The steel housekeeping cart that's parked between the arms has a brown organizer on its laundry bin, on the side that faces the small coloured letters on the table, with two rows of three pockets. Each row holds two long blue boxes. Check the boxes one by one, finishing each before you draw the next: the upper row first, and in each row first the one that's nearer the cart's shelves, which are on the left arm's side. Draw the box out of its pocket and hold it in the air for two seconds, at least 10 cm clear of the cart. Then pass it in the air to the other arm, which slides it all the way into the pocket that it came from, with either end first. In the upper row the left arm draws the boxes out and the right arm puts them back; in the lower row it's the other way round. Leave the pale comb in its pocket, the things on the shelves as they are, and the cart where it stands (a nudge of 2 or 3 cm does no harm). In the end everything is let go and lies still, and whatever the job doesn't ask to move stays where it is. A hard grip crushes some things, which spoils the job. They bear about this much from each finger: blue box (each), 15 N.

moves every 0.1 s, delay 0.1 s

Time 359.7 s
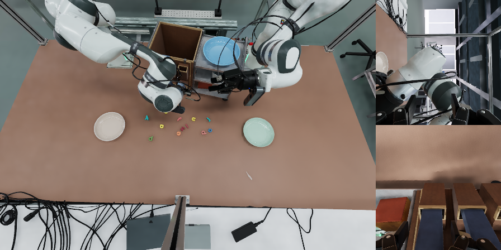C570 R494688375517574565403500524067e390605397 L524624338401500485500400500056e647569434

R498497500
hold
hold
hold
hold
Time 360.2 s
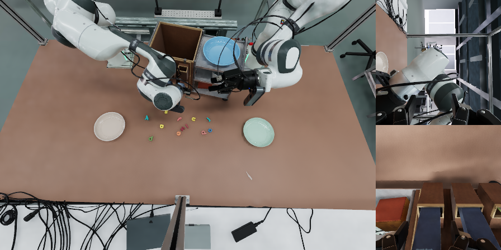C570 R493687375516575564403500524067e389603398 L524624338401500485500400500056e647569434

hold
hold
hold
R501500500501500499481
R501500500501500499481
R501501500501500500481
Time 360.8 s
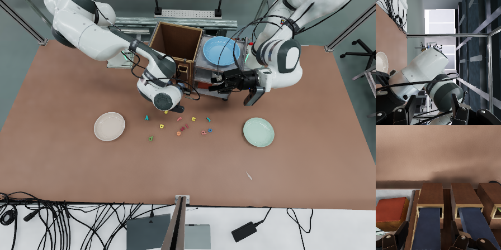C570 R493687375516575565403500524060e389603398 L524624338401500485500400500056e647569434

hold
hold
hold
hold
hold
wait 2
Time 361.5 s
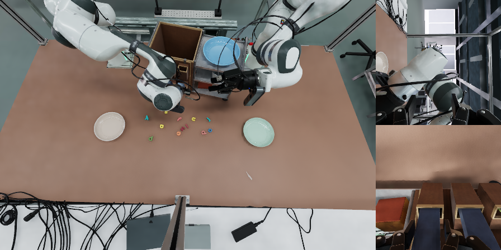C570 R493688376516574565403500524048e389603398 L524624338401500485500400500056e647569434

R501498498
R501498498
R501498499
R500499500500500500485
R500499501500500500485
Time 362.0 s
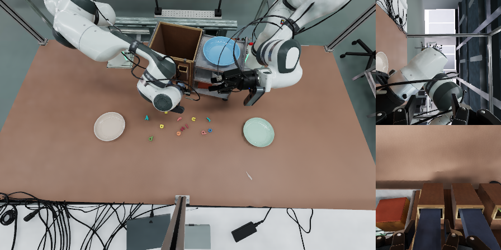C570 R493687375516574565403500524048e389603398 L524624338401500485500400500056e647569434

R500499501500500500485
hold
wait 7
R499495499
R498490497
R498480496498500500500
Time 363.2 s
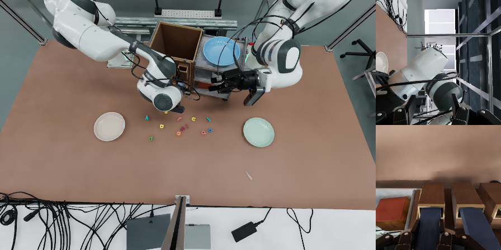C570 R493687375516574565403500524033e389603398 L524624338401500485500400500056e647569434

R497471494496500501500
R496463495492501502500
R494457496489501503500
R493454500486501504500
R491453503484500504500
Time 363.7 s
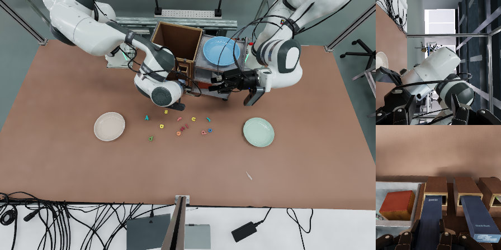C570 R495677373518577562403503524033e389600401 L524624338401500485500400500056e647569434

R489455502485500504500
R486459500486501504500
R488464491490501503500
R492469483493501502500
R495469475495501498500
